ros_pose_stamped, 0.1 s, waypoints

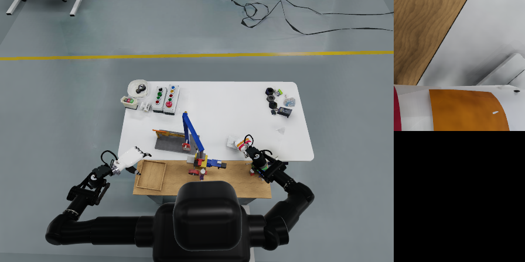R 450 -241 30, -13 18 -97, 85 53 -2, 94, tips -73 87 180, -76 204 194, -69 120 144, -87 119 134, -108 124 126. L 313 290 162, -17 -51 -84, 87 -47 11, 94, tips -2 115 175, -4 228 175, 17 144 132, 32 153 122, 53 161 116. Camera -15 8 1237, 44 1 -90, 1 -100 -1
right_pose: {position: {x: 0.4502, y: -0.2414, z: 0.0300}, orientation: {x: -0.483, y: -0.868, z: -0.046, w: 0.103}}
right_gripper: {position: 0.0940}
right_thumb: {thumb_x: -0.0726, thumb_y: 0.0872, thumb_z: 0.1798}
right_index: {index_x: -0.0758, index_y: 0.2038, index_z: 0.1940}
right_middle: {middle_x: -0.0691, middle_y: 0.1198, middle_z: 0.1445}
right_ring: {ring_x: -0.0870, ring_y: 0.1193, ring_z: 0.1340}
right_little: {little_x: -0.1079, little_y: 0.1242, little_z: 0.1265}
left_pose: {position: {x: 0.3132, y: 0.2900, z: 0.1615}, orientation: {x: 0.831, y: 0.478, z: -0.212, w: 0.186}}
left_gripper: {position: 0.0940}
left_thumb: {thumb_x: -0.0018, thumb_y: 0.1146, thumb_z: 0.1750}
left_index: {index_x: -0.0043, index_y: 0.2276, index_z: 0.1751}
left_middle: {middle_x: 0.0166, middle_y: 0.1436, middle_z: 0.1317}
left_ring: {ring_x: 0.0323, ring_y: 0.1527, ring_z: 0.1223}
left_little: {little_x: 0.0532, little_y: 0.1613, little_z: 0.1161}

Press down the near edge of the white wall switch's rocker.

right_pose: {position: {x: 0.4478, y: -0.2421, z: 0.0380}, orientation: {x: -0.484, y: -0.867, z: -0.045, w: 0.106}}
